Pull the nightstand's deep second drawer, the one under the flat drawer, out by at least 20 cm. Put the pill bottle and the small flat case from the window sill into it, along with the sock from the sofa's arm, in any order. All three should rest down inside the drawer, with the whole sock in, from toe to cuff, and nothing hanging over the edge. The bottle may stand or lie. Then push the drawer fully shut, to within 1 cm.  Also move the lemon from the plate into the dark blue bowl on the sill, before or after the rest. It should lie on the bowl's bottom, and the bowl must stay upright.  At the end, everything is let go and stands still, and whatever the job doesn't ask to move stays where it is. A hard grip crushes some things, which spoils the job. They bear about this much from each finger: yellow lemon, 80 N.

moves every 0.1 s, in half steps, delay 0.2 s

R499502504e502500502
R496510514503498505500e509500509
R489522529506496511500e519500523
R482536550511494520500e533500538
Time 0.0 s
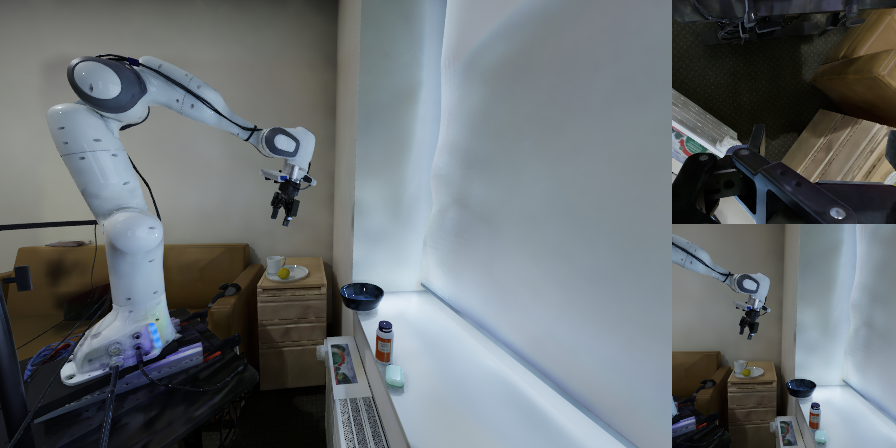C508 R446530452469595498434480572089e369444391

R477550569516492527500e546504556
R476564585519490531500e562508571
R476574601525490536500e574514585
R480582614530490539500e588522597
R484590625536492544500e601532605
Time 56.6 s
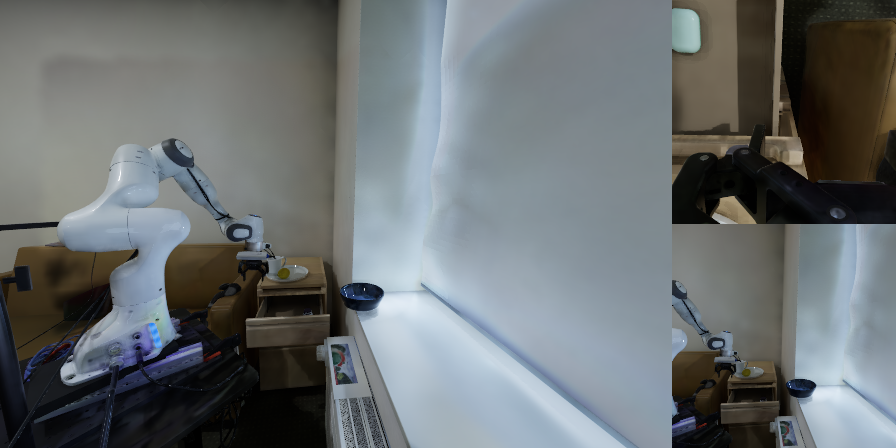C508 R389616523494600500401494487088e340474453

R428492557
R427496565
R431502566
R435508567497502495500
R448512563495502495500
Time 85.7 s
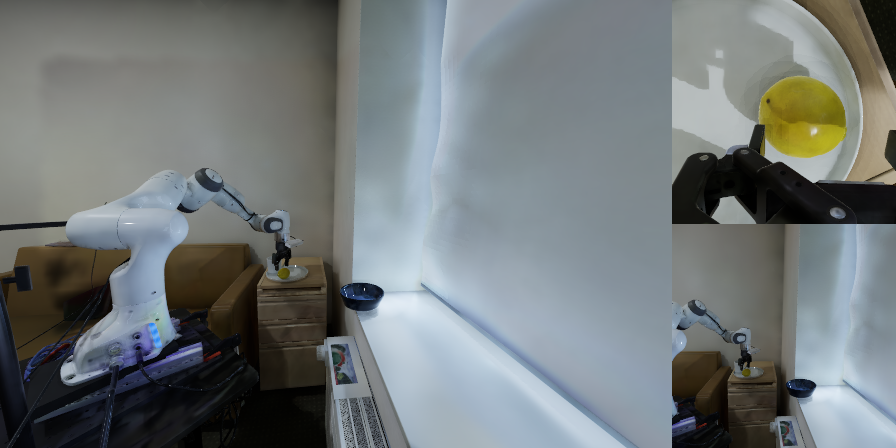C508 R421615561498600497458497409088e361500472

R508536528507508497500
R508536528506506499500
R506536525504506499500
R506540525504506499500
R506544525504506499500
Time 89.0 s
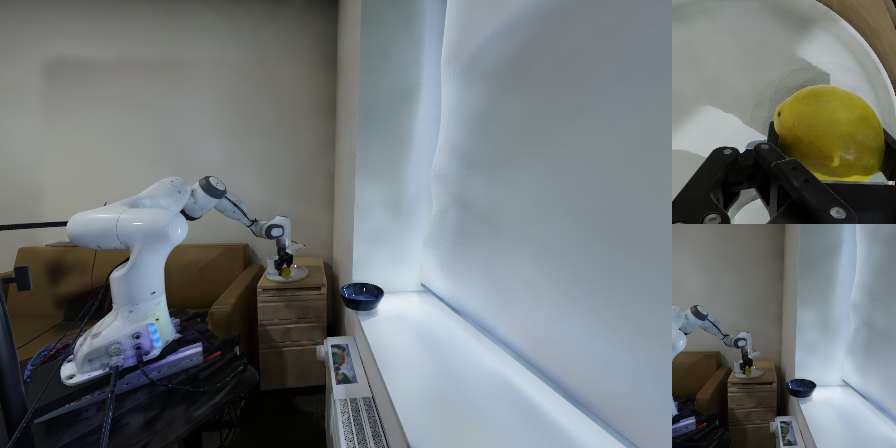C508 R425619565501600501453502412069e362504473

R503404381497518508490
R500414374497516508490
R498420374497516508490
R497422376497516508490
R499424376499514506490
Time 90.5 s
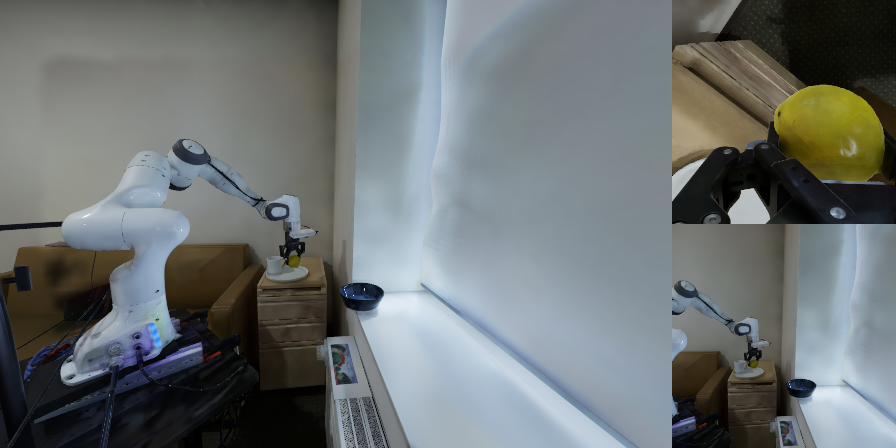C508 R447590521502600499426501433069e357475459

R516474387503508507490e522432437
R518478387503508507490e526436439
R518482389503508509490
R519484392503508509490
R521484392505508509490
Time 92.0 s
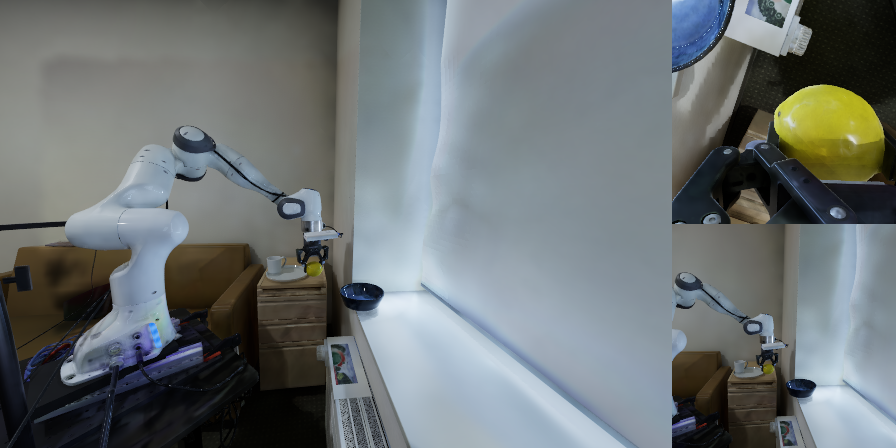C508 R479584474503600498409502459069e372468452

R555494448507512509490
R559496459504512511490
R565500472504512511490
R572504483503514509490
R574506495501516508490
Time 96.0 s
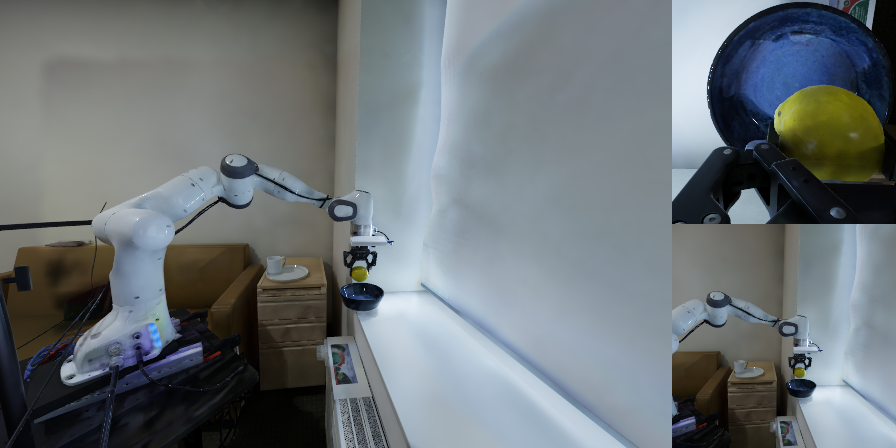C508 R525586470498600501401499489069e411491453

hold
hold
hold
hold
hold
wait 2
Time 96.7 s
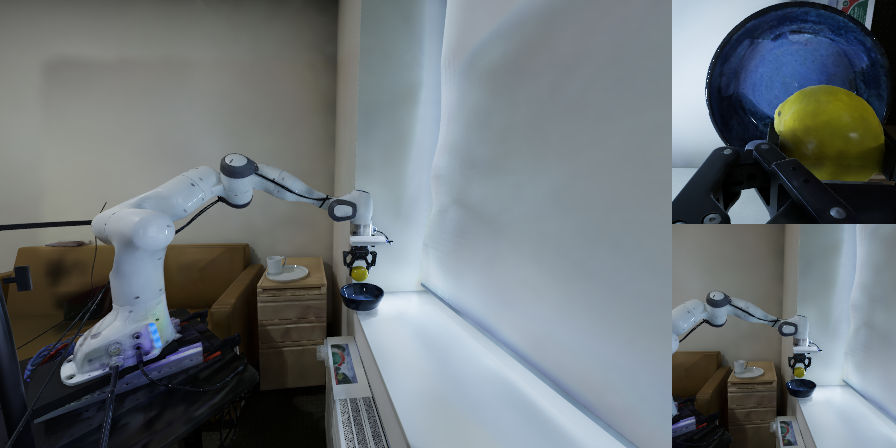C508 R525586470499600500401499488069e410491453

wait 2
R514520502
R528542504
R536566506
R546582505
R544588503
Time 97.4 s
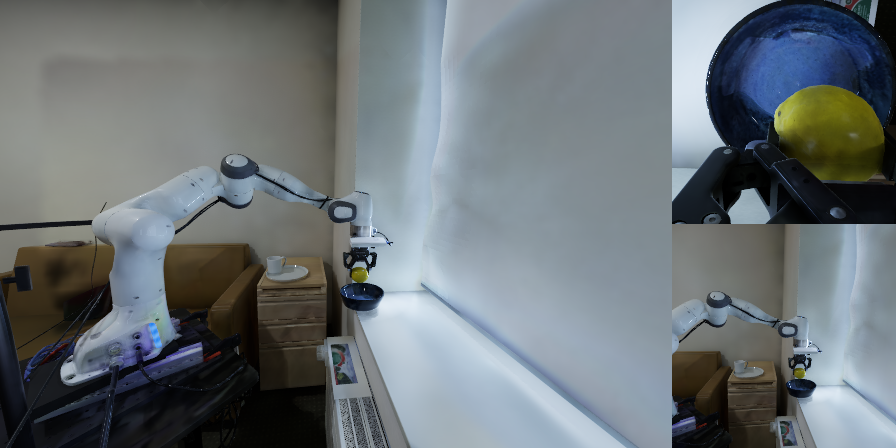C508 R526589470499600501401499488069e412493452

R538588506
R529580509
R525572510
R523560510
R521552509
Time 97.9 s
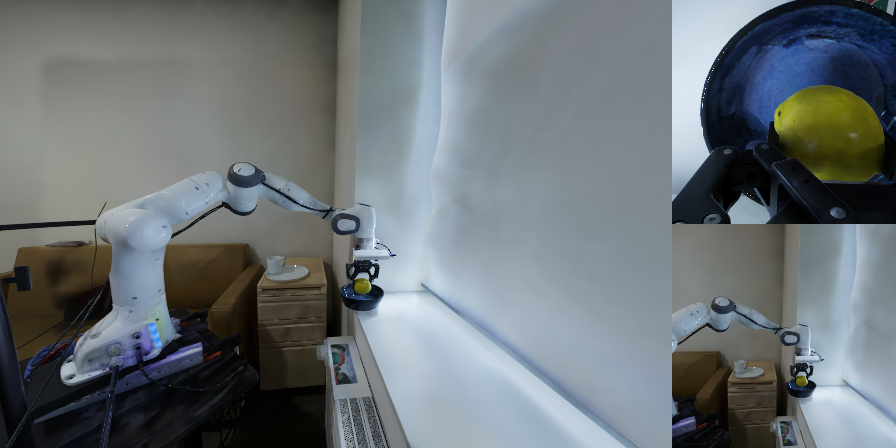C508 R529602470499600500401499488069e416499452

R521548507
R521544507
R521538507
R519536505
R519536505
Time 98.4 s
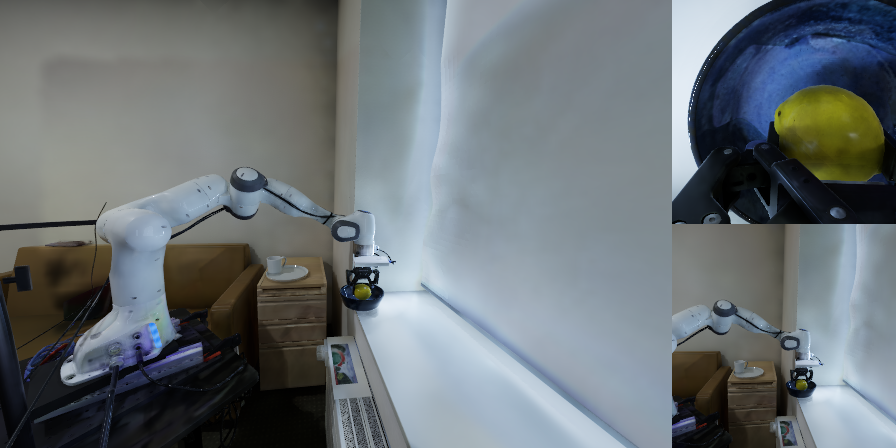C508 R529607470499600500401499488069e417502453

R517534507
R517534507
R517534507
R519534505
R519534505
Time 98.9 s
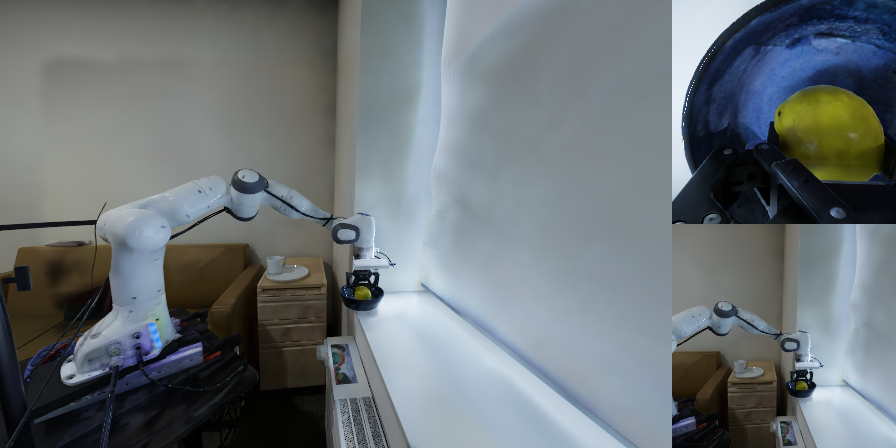C508 R529609470499600500401499488069e418504453

R519530505500500500515
R517526505500500500515
R517524505500500500515
R515522504500500500509
R514524502
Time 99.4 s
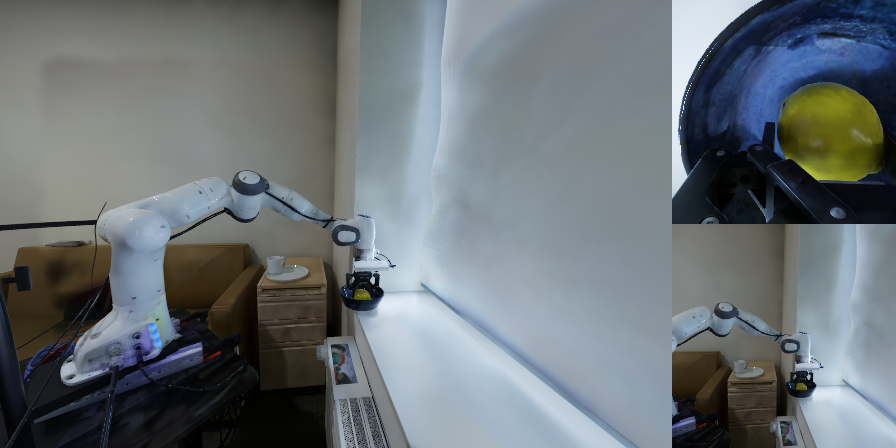C508 R529610470499600500401499488084e418505453

R512524502
R508520501
R504510501
hold
R498494500
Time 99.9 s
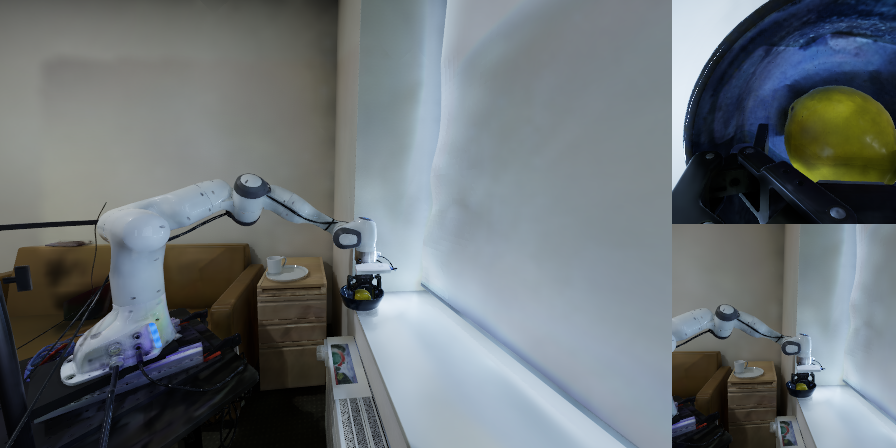C508 R531614471500600500401500488084e420508452

R496490499
R496492499
R494496499
R494498501
R494498501
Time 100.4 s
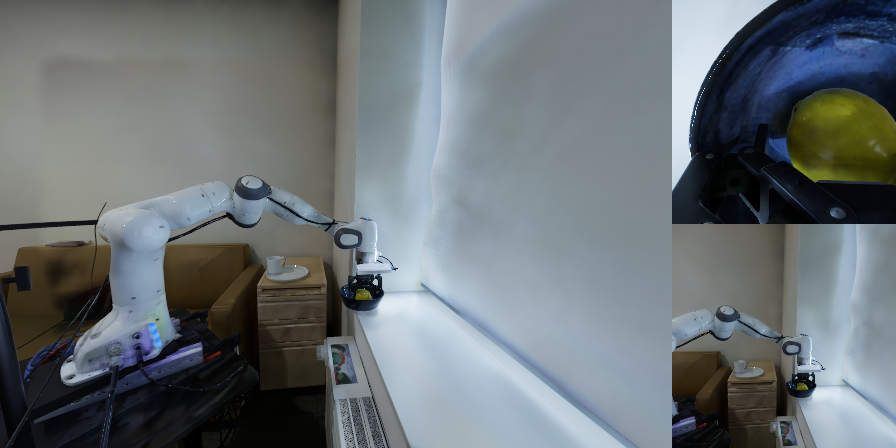C508 R532613471499600499401499487084e420509452

R496498501
R496498501
R496498501
R496498501
R496498501
R496498501
R496498499
R496498499
R496498499
R496498499
R496470499
R496442499
R496402497
R495374495
R481360491498500500505
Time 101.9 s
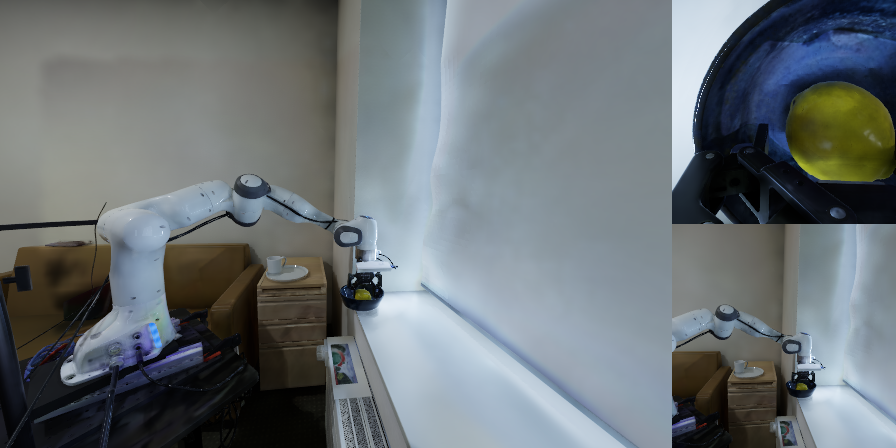C508 R532606472499600501401499488084e418504452

R466358486498500500505
R440368484
R418380481
R412400482
R414416482
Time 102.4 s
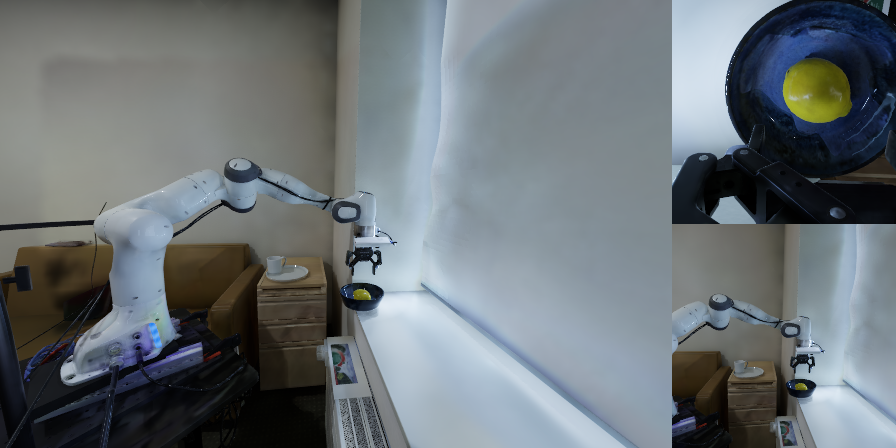C508 R526580471500600501401500489089e410491452

R438446484
R462472484
R484488485
R499496484
R506494487494498497500
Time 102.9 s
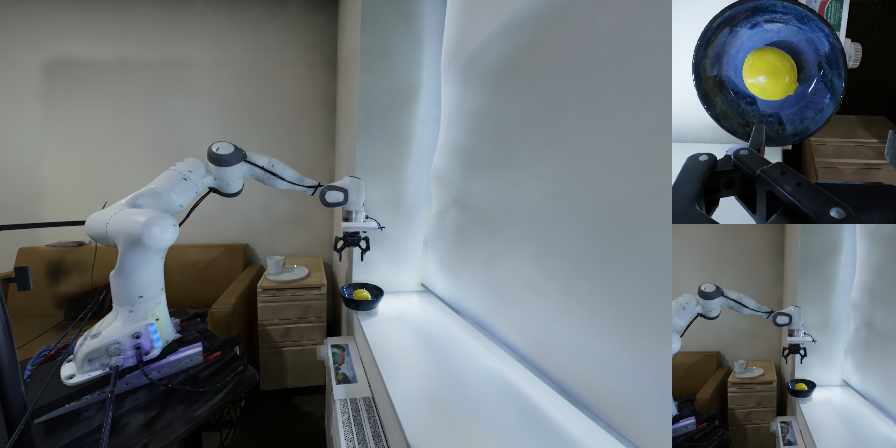C508 R516573470498600502401498489089e401481452

R510492489494496497500
R509490495497498495500
R508492499
R508494501
R508496501
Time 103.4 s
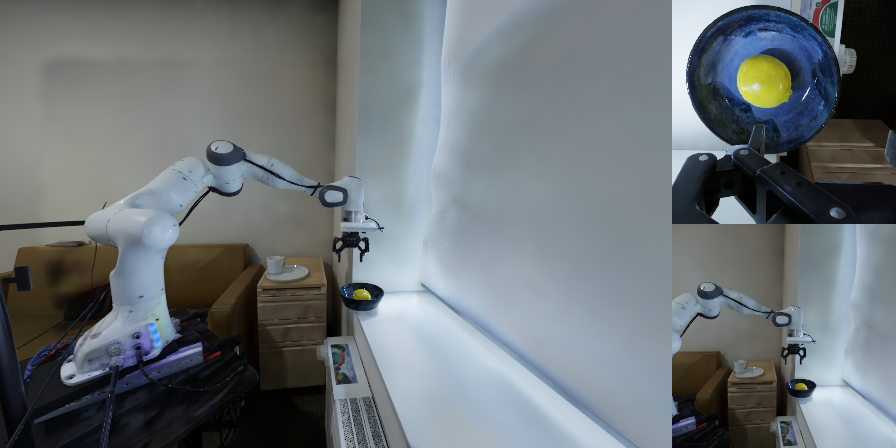C508 R516572469498600500401498489089e401480452

R506500501
R504502501
hold
hold
hold
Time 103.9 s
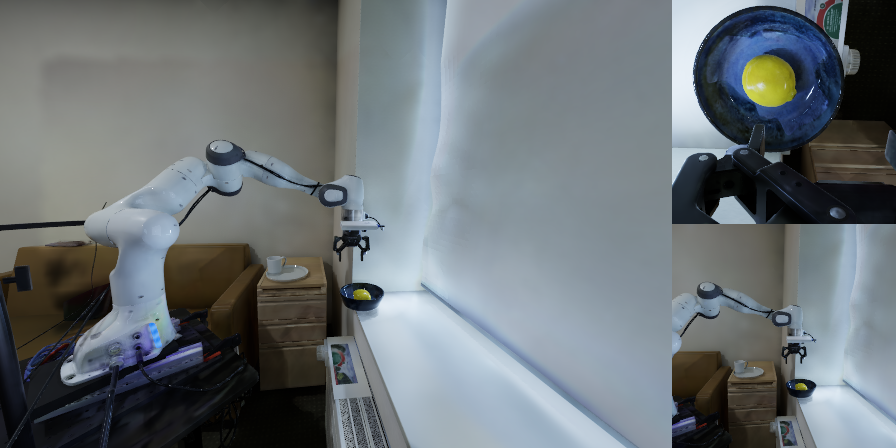C508 R517571469500600500401500488089e400480452

hold
hold
hold
hold
hold
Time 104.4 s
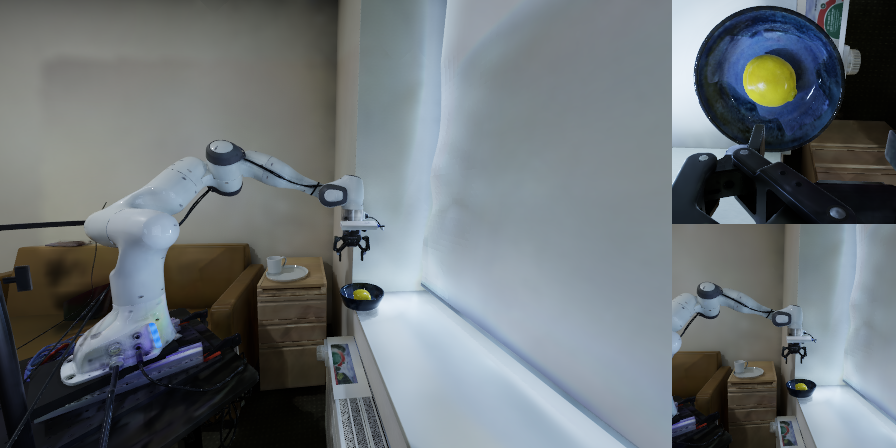C508 R517571469500600500401500488089e400480452

hold
hold
hold
hold
hold
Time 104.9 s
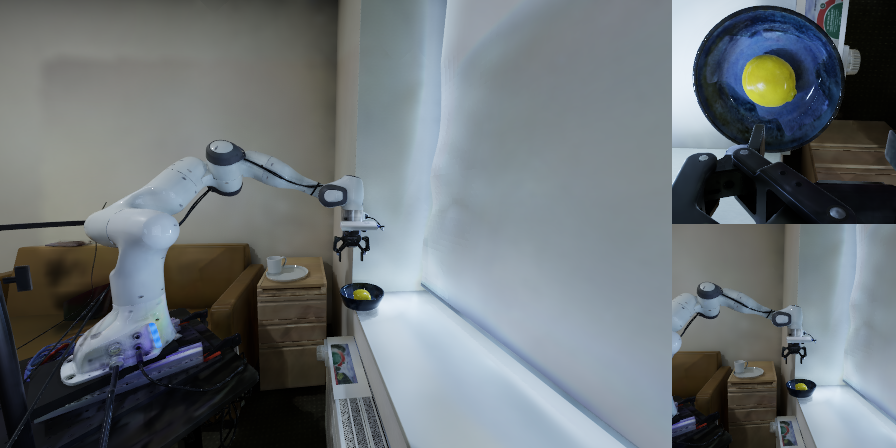C508 R516572469499600500401499488089e400480452

done
